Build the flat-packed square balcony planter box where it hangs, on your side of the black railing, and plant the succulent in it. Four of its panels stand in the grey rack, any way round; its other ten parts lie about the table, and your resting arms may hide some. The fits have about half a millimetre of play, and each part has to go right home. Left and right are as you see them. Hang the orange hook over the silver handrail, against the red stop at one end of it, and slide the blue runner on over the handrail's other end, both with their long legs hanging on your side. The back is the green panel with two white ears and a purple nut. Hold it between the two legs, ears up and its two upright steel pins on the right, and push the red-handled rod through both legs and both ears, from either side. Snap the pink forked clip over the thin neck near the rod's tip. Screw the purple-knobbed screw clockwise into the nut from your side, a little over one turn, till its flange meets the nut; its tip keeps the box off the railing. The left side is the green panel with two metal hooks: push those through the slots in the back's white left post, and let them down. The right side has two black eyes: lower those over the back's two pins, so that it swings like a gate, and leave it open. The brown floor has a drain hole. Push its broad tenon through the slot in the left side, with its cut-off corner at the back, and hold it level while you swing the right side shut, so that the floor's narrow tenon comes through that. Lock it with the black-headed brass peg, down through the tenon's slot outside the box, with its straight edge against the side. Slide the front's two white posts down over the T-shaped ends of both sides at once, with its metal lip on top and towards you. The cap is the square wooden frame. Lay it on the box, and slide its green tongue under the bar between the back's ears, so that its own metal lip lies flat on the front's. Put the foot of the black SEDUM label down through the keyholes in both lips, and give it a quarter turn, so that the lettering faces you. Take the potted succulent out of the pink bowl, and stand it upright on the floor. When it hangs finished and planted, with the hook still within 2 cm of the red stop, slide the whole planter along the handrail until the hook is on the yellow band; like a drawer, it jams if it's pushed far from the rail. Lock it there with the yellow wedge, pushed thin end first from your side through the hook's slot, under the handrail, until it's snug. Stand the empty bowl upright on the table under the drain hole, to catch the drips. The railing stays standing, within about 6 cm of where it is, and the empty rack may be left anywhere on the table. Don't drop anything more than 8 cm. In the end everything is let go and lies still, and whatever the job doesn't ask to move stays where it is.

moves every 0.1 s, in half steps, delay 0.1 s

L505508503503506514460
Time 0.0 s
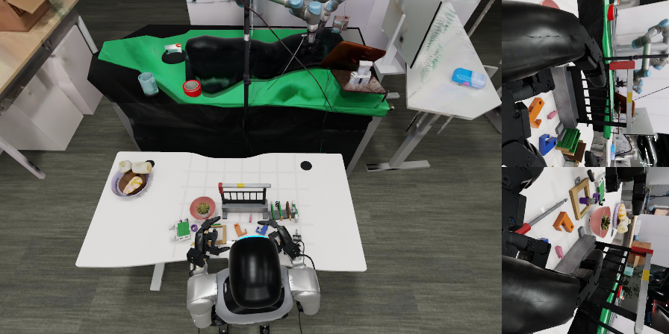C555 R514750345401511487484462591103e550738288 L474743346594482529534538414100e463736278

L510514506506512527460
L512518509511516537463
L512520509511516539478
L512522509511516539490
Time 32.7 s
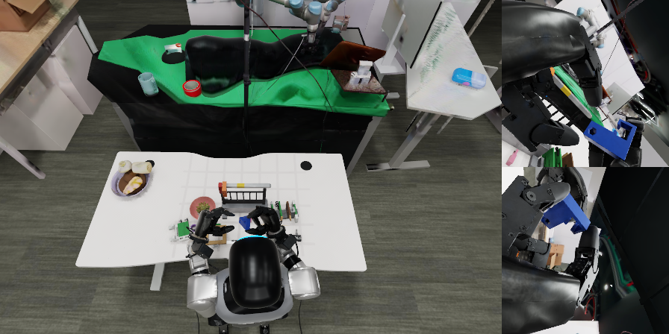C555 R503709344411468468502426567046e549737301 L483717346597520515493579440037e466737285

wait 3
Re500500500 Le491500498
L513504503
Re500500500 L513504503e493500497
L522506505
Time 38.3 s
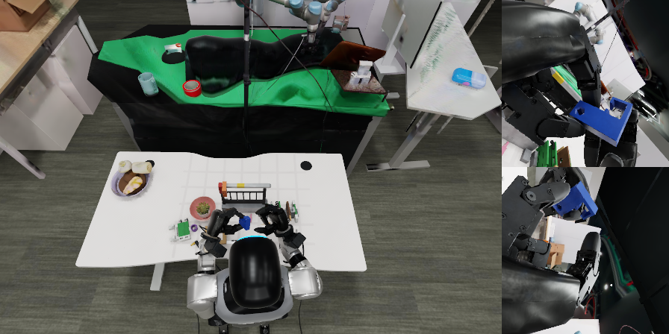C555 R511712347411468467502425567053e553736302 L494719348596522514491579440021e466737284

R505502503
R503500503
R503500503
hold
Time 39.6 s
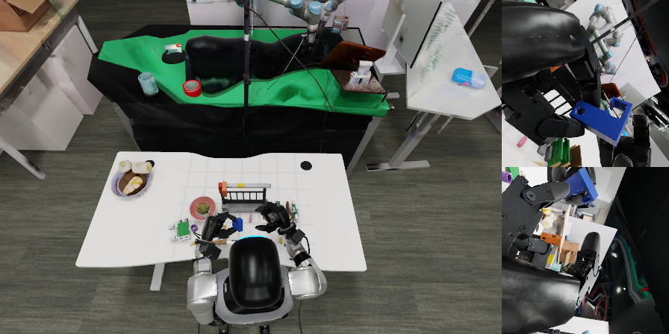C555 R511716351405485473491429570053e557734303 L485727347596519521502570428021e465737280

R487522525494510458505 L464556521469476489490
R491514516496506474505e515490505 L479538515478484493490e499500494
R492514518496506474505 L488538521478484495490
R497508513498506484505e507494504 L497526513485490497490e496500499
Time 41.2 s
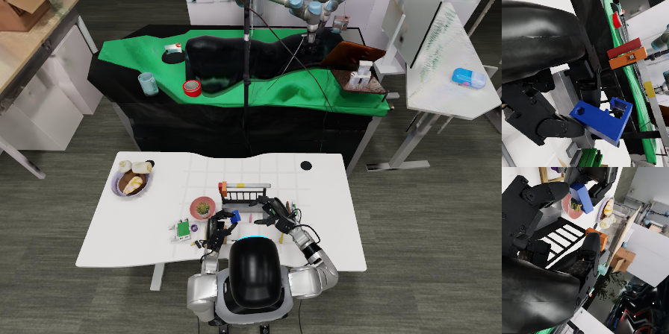C555 R506723359406529482468445577054e564728308 L484745359590517541532538413021e466737282

R499506513501506485505 L519516520491494496490
R499508513500506482505 L522518526489492496490
R498504509501504487505e504494507 L515516519491494498490e508502517
R501500504501502496505e500498502 L507508504e491500506
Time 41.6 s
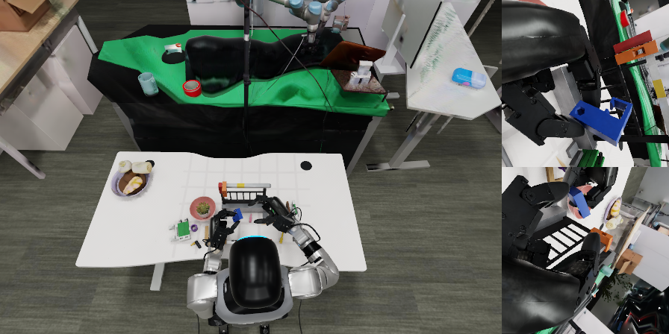C555 R506724360408535482465448578054e565727309 L486747362589517543536533413021e465737284

R501496504502502500505e500500500 L505500503e485498506
R499504515501506485505 L521510520493496497490
R499504513501506485505e502494510 L519510520493496497490e505500521
R500502508502504489505e501496506 L513510511e495500515
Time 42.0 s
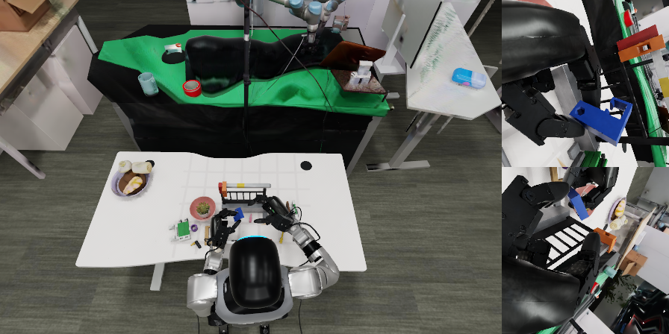C555 R505725362410541484463451579054e565727310 L489749364588518544538529412021e464737287

R500506510499504486505 L518512516492498500490
R499508513500504484500 L522512524491494498490
R496514519498506474500 L518510516493496497490
R495520524496510466500 L507506504
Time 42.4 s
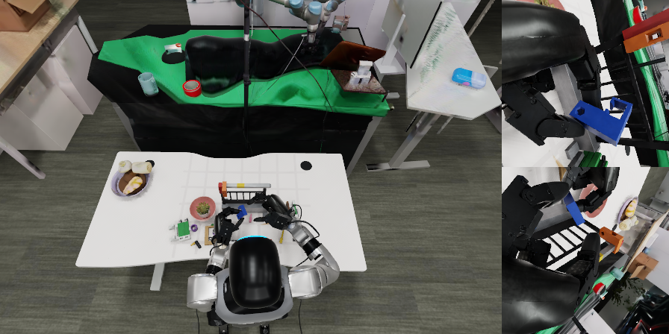C555 R505726363413547485461455580054e565725312 L491751366587519546541526412021e465737289

R496522526495510462500
R497522523494510466500 L501498504
R499518521496508472500 L501496504
R501512514498506482500 L503496503
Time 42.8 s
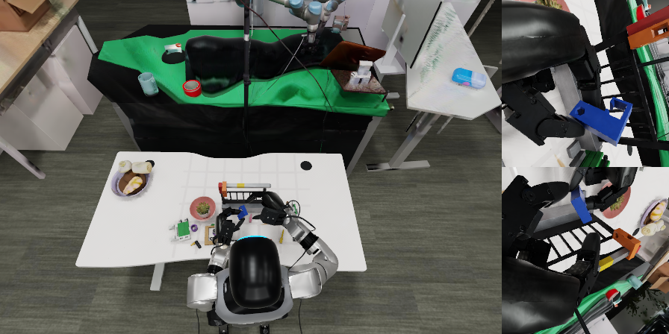C555 R503729367424563486456466583054e564723316 L491752366587520546541524412021e466737290

R501508512501506485500 L502496501
R499506513500506484500
R497504515500506482500
R497506515500506482500
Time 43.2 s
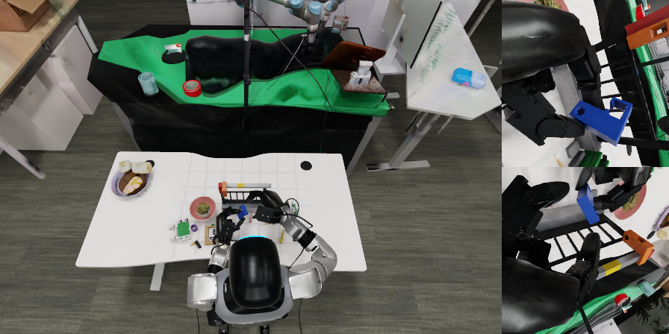C555 R502731368430571487455472585054e563722319 L491752367587519546541525412021e466737290

R499506515501506485500
R500502510502504491500
R502500508
R502496508
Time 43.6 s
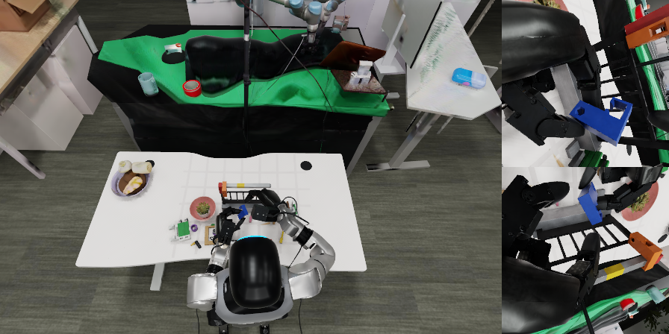C555 R502733369436575487455476586054e562721322 L491752367587520546541525412021e466737290

R502494508
R502494508
R502494510
R502494508
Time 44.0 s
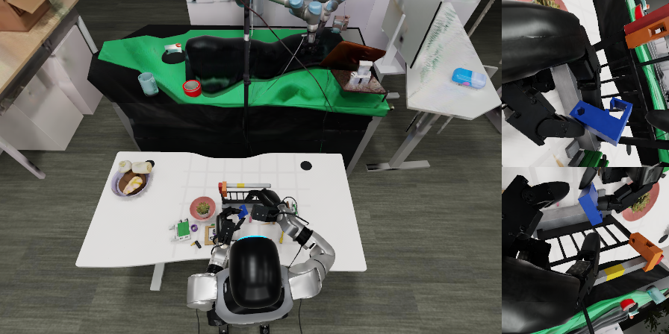C555 R502733370436576487455476586054e562721322 L491751367587519546541525412021e466737290

R503496505
R500496502
hold
hold
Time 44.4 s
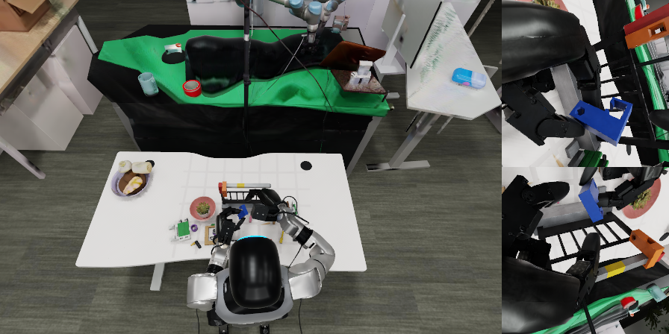C555 R502732370436576488455476586054e562721322 L491751367587519546541525412021e466737290

hold
R489508498
R481516498
R477524497500500498500
R481526496
R487518497
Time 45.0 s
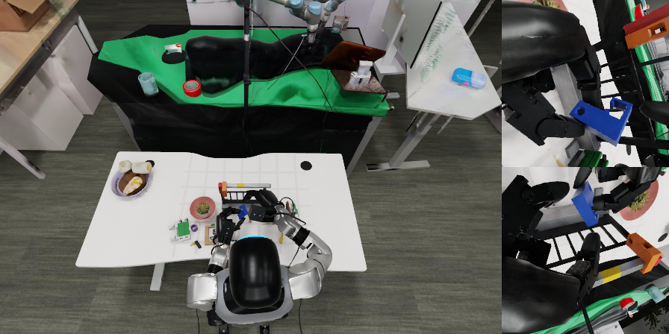C555 R499734370436576488455475586054e560722322 L491751367587519546541525412021e466737290

R489516498
R489516498
R489516498
R489516498
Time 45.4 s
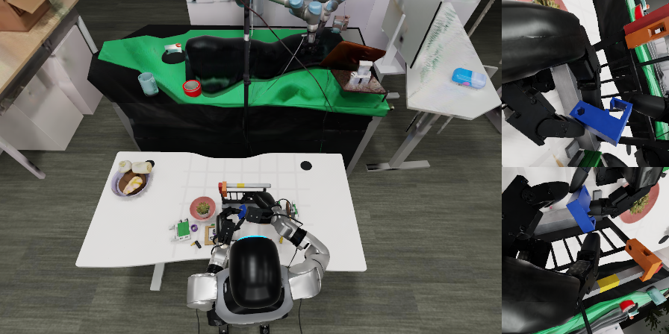C555 R497737370436576488456476586054e558723322 L491751367587519546541525412021e466737290

R489516496
R489516496
R493510497
R497508497
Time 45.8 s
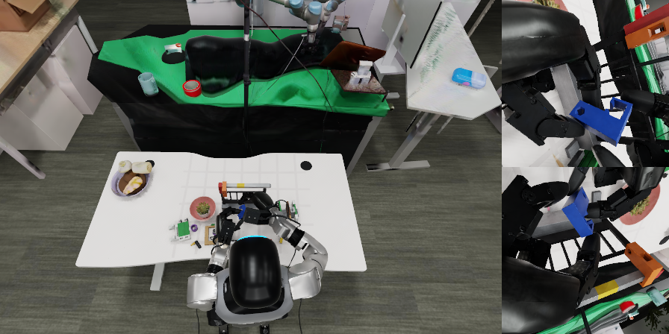C555 R495738370436576489456475586054e556724322 L491751367587519546541525412021e466737290

R497506497
R497504497
R499504496
R499504496
R500504498
hold
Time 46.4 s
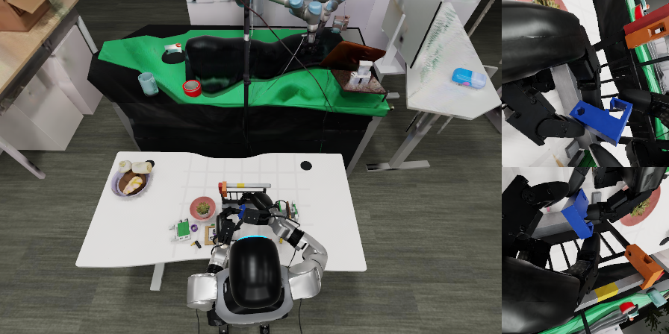C555 R495739370436576489455476586054e556724322 L491751367587519546541525412021e466737290

hold
R500502500500502498460
R500502500500502498460
R500500500500502498460
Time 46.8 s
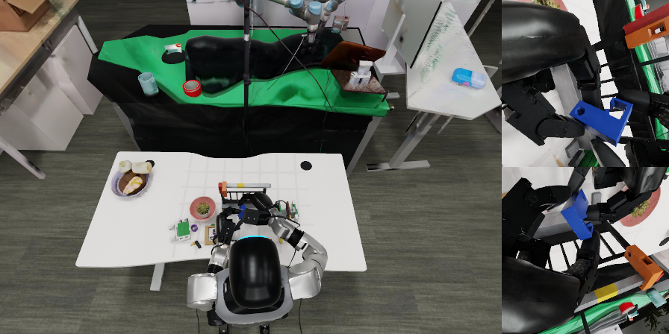C555 R495739370437577489456476586045e556724322 L492751366587519545540525412021e466737290

R499500496500498500461
R499500496500498500461
R498500499500498500461
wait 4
L498500500500500502522
L498500500500500500522
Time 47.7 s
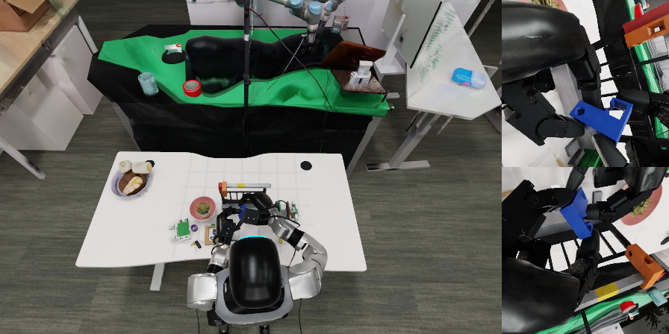C555 R495739370437577490456475586043e556724322 L492751366587519545540525412021e466737290

L498500500500500500518
L502502500500502500511
L504500499500502500508
R503498503 L504502499500502500506
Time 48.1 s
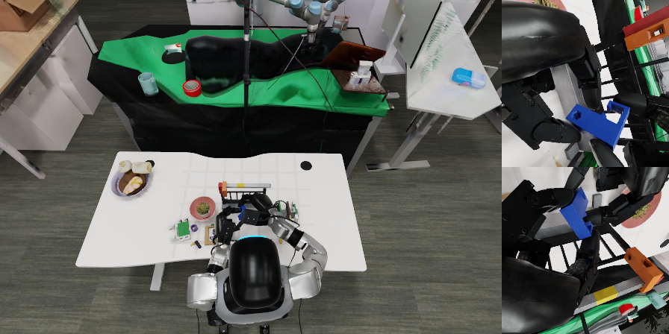C555 R494740369437577488454476586043e556724322 L491751367587519546541526412031e466737290

R502498501 L503502497500502500505
R500498502 L503502497500502500505
R500496502 L501502498500500500505
L488500493
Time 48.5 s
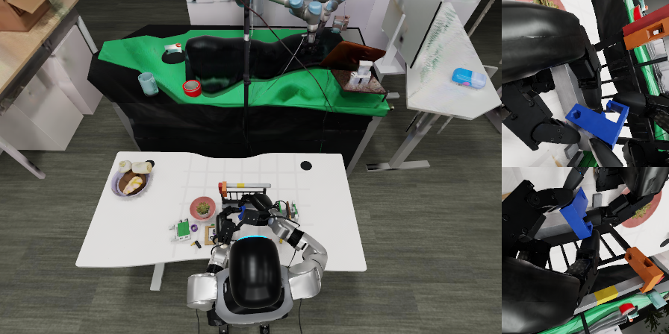C555 R495740369437577488455476586043e556724322 L491751367587519546541526412032e466737290

L476498485
L481494488
L477494491
L477496491
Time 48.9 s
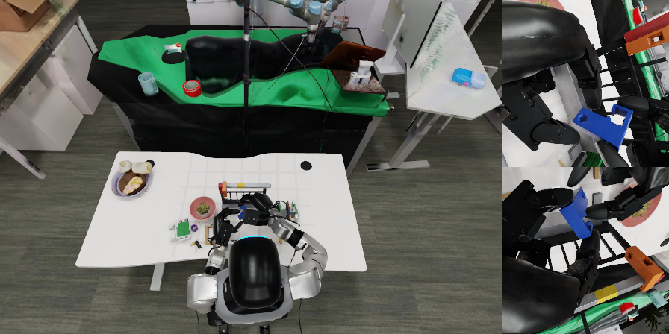C555 R495739369437577489455476586043e556724322 L489751365587520545540526412033e464737288

L477496489
L477496491
L480496492
L482496492
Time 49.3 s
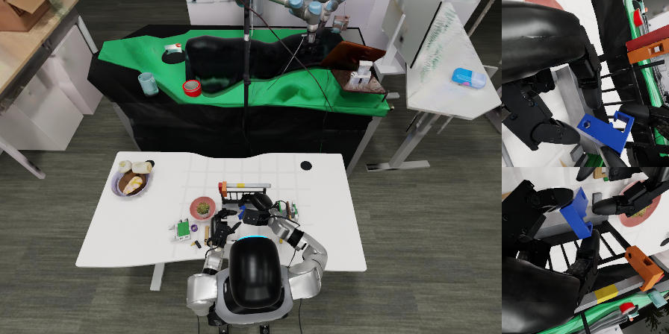C555 R495739369437577489455476586043e556724322 L486750363587519545540526412033e463737286

L482498492
L482500494
L487500497
L491498498
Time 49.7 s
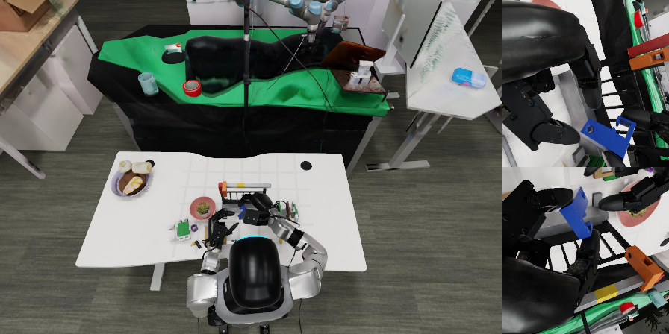C555 R495739369437577489455476586043e556724322 L484750362587519545540526412033e462737285

L495498497
L495500497
L495502497
L496502499
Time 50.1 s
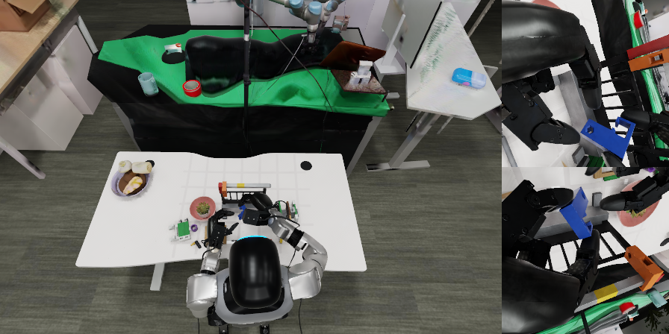C555 R495739369437577489455476586043e556724322 L483750362587519545540526412033e462737285

L496500499
hold
hold
hold
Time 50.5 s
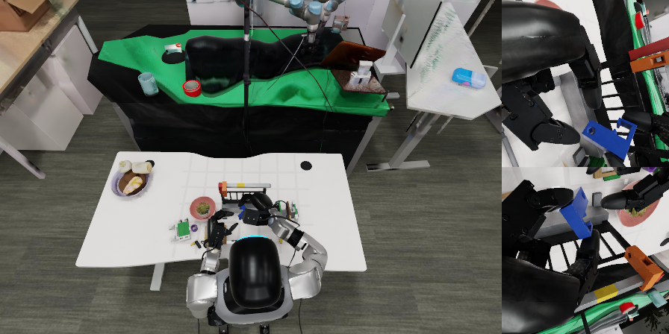C555 R495739369437577489455476586043e557724322 L483750362587519546541526412033e461737285

hold
R528512498498504500490 L501478504490506502500
R556522493496508501490 L503456505482510502500
R572526492494512501490 L506442509478512501500
R572508492502506491490 L508434508474512502500
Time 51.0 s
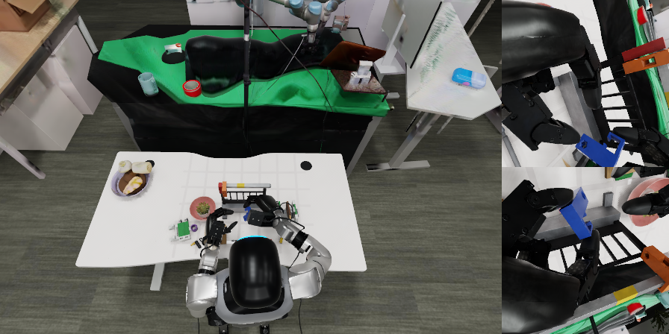C555 R501742369438578490458478588043e560724319 L483745363588522541537521410033e460736286

R574494493508500482490 L506430509470514503500
R554490494508498482490 L503448505476510502500
R547492499505498476490 L500478500484504500500
R551494509505500468490 L500498498492500500500
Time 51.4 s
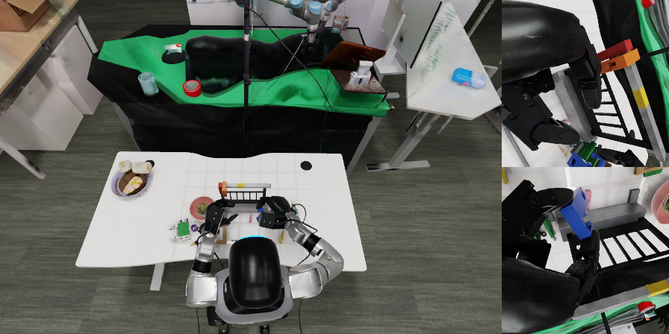C555 R513742368445583493457479588043e568720316 L484734364591528532531508405033e457735294

R565498522503504460490
R561504525497508460490 L499496502
R563510531489514461490 L499496504
R565514534485520462490 L499496504
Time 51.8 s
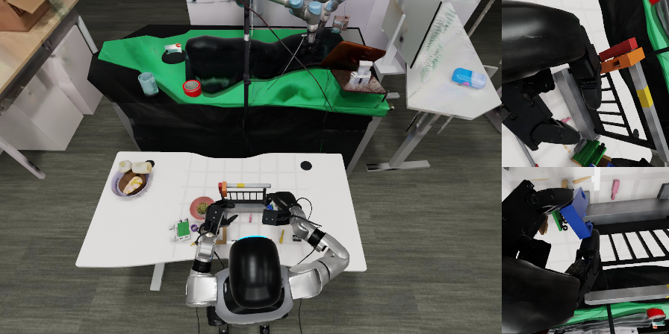C555 R521740371463593494455487588043e571714318 L484734364591529531531506405033e457735294

R562510537482526467490
R559504540483530469490
R543486543484536477490
R527470545488540482490
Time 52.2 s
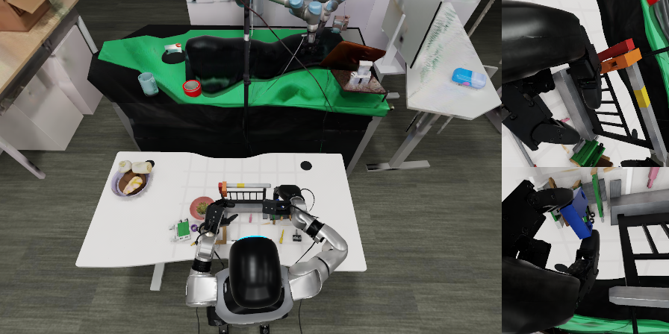C555 R529739378480597489466503594043e569709324 L484734364591529531530506405033e457735295

R507458539494538491490
R499458531499532496490
R495464524502526500490
R502474518502520500490
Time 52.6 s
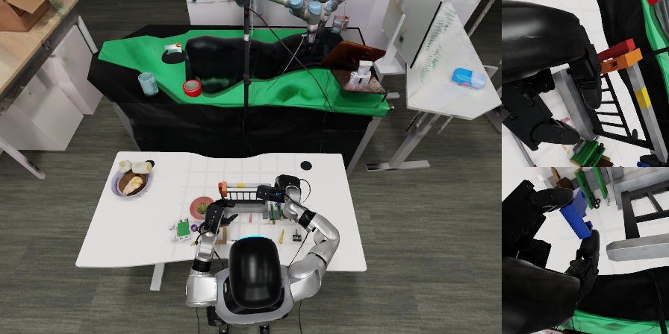C555 R527731385481598490484507598043e562705332 L484734364591529531530506405033e457735295

R501476514502516501490
R499478513504512501490
R496478511504510501490
R498480511506510501490
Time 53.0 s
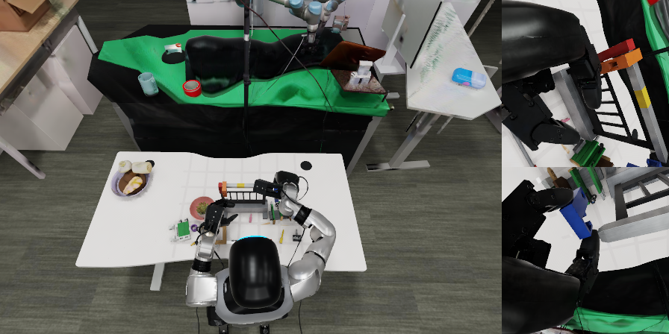C555 R525727386478597492490506599043e560703334 L484734364591529531530506405033e457735295

R500484510504510501490
R500484510504508501490
R498482511506508501490
R500482510506508501490
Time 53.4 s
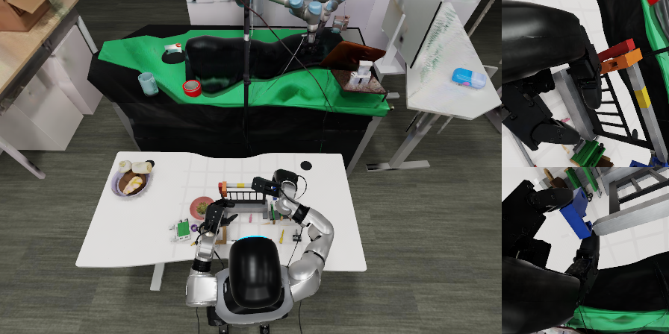C555 R524725387477597494492505600043e558703335 L484734364591529531530506405033e457735295

R502486510504506499490
R506490509504504499490
R506494507
R508496506
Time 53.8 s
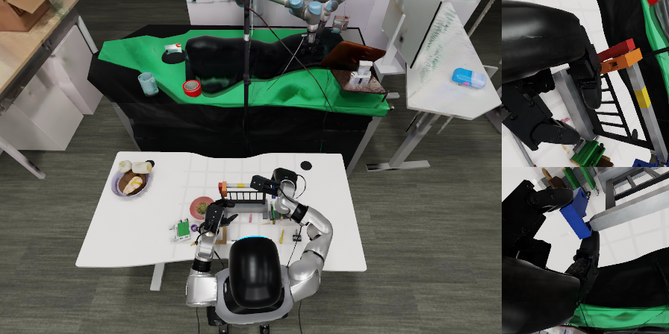C555 R523724387476597495494504600043e557702335 L484734364591529531530506405033e457735295

R508496506
R508496506
R508496506
R505498503
hold
